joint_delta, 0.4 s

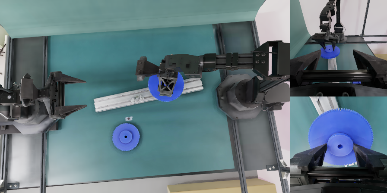R joints -12 4 20 1 67 -1, 67 -124 120, -1 -1 -100, 98 -20 -1, 60. L joints 0 -52 68 0 -15 0, -2 172 306, 1 -100 -2, -100 -1 -1, 73. Camera -172 -28 989, 21 -1 -98, -7 -100 -1

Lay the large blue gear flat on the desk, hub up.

R611464510501510496459
